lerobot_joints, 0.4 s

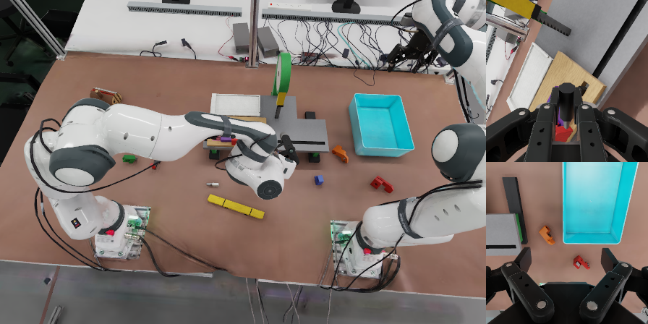R joints 0 2 -5 -93 0 91 -5, 549 -569 427, -8 -1 -100, 3 -100 0, 87. L joints -48 22 -33 -106 73 114 -56, 316 -92 264, 78 -2 -62, -55 -49 -68, 17. Camera -163 -22 1113, 41 2 -91, 7 -100 1
{"right_j1.pos": 0.2, "right_j2.pos": 2.1, "right_j3.pos": -4.5, "right_j4.pos": -93.2, "right_j5.pos": -0.4, "right_j6.pos": 91.4, "right_j7.pos": -4.9, "right_grip.pos": 100, "left_j1.pos": -48.1, "left_j2.pos": 22.2, "left_j3.pos": -32.6, "left_j4.pos": -106.1, "left_j5.pos": 72.8, "left_j6.pos": 113.6, "left_j7.pos": -56.3, "left_grip.pos": 19}

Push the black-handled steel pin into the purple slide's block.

{"right_j1.pos": 0.2, "right_j2.pos": 2.1, "right_j3.pos": -4.5, "right_j4.pos": -93.2, "right_j5.pos": -0.4, "right_j6.pos": 91.4, "right_j7.pos": -4.9, "right_grip.pos": 100, "left_j1.pos": -47.6, "left_j2.pos": 11.9, "left_j3.pos": -29.5, "left_j4.pos": -121.2, "left_j5.pos": 81.6, "left_j6.pos": 111.3, "left_j7.pos": -96.2, "left_grip.pos": 0}
